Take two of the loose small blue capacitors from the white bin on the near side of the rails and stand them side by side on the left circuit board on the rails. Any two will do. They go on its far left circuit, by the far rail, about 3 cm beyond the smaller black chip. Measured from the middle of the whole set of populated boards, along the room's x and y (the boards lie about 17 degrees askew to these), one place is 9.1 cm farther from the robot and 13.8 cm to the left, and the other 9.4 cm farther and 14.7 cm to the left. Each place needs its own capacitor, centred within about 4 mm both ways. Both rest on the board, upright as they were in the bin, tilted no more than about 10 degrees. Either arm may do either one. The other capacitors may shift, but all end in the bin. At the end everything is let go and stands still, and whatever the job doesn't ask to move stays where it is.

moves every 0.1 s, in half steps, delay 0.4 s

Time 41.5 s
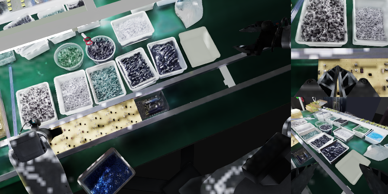C568 R587689387427557538545499589079e678655299 L402740307483590541593500538000e464667225

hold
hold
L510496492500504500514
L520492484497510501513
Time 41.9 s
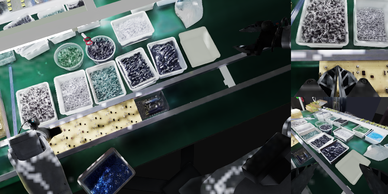C568 R587689387427557538545499589079e678655299 L401740308483590541593500538000e464665226

L538492467496520499509
L553490458496526499500
L544490462497522501500
L547496461496520502500
L554498457496524502500
L558500454496524499500
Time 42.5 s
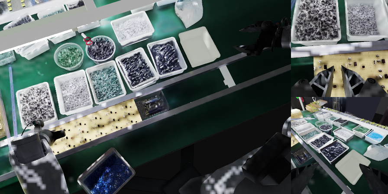C568 R587689387427557538545499589079e678655299 L407738304487590541596501528013e464664220

L555502452496524499500
L559504453496526499500
L558506452494524501500
L558508454494524501500
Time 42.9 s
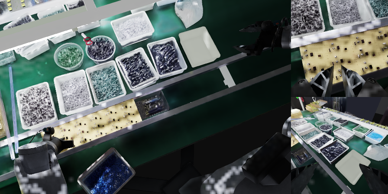C568 R587689387427557538545499589079e678655299 L418737297493591541599502512014e464660208

L561510454496524499500
L558510454496524499500
L557514453496524499500
L558516454496524499500
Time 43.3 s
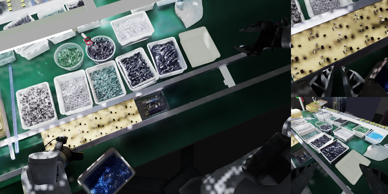C568 R587689387427557538545499589079e678655299 L430737288500592539600503494014e467657199

L558518454496524499500
L558520454496524499500
L558524454494524501500
L557524456494524501500
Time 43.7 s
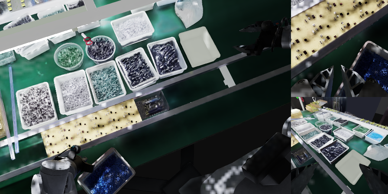C568 R587689387427557538545499589079e678655299 L441739280507593536597502476014e469654191

L551524462496522499500
L541524467497518498500
L533522471497514498500
L527518477497512501500
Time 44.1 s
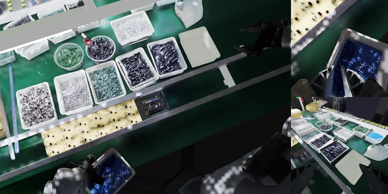C568 R587689387427557538545499589079e678655299 L453743272512594532591502459014e472651186

L522514481497510501500
L516510487498506499500
L512508489498506499500
L511508490
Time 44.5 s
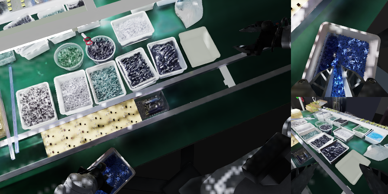C568 R587689387427557538545499589079e678655299 L460747266516595528586501448014e474650183

L511510490500504500500
L511510490500506500500
L512510489
L510508492498504499500
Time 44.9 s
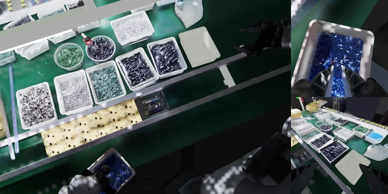C568 R587689387427557538545499589079e678655299 L463749264517595527583501444014e474650183

L504504493
hold
hold
hold
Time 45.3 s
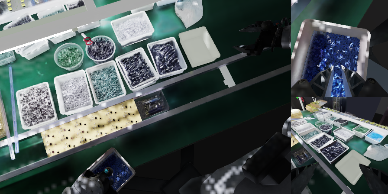C568 R587689387427557538545499589079e678655299 L465750262518595526581501442014e474650182

L499510502499496502500
L501518506499490502500
L505520508498488499500
L504518505499490497500
L502516504500492500500
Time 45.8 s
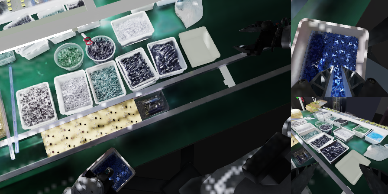C568 R587689387427557538545499589079e678655299 L466751262518595526581501441014e474650183

L503512499
L506510502500494500500
L505512503501492498500
L506510502498494499500
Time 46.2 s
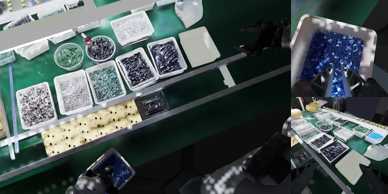C568 R587689387427557538545499589079e678655299 L466754264516595527585501448014e473651184

L503508499
L504506501
L506504499501500498495
L504502498501500498495
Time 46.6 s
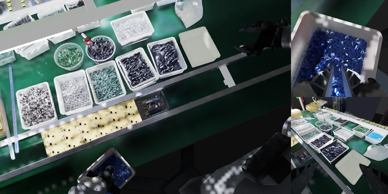C568 R587689387427557538545499589079e678655299 L466756264514595528588501452014e473652184

L501502498500500500495
L499502497500500500495
L501500498
hold
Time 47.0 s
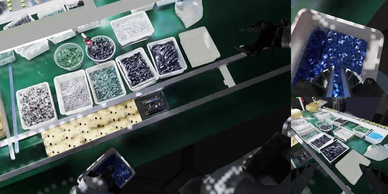C568 R587689387427557538545499589079e678655299 L467757264514595527588500452010e473652184

hold
hold
L500500500500500500507
L496486502
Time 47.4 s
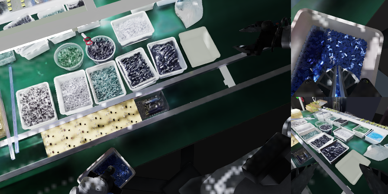C568 R587689387427557538545499589079e678655299 L467757264515595528588500452003e473652184

L492472505
L465454525502492501500
L443442539503484502500
L433448547505480503500
L436462547506476502500
L440470544507476500500
L463482528504486501500
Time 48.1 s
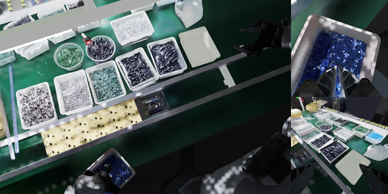C568 R587689387427557538545499589079e678655299 L463751266514595527590499456003e473651184

L460484529503486502500
L449482538504478501500
L436476547506474502500
L461486530504486501500
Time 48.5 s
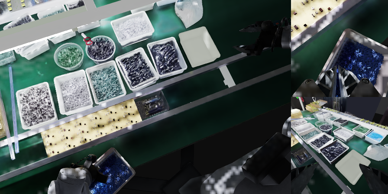C568 R587689387427557538545499589079e678655299 L452744273509594532595501470003e471652187

L461488530504486501500
L450486537504478501500
L436482547504474501500
L461488530504486501500
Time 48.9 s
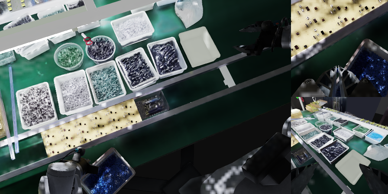C568 R587689387427557538545499589079e678655299 L443741280504593535599502484003e469654191

L460490531504486501500
L447492537504478501500
L436488547506474502500
L464492529504486501500
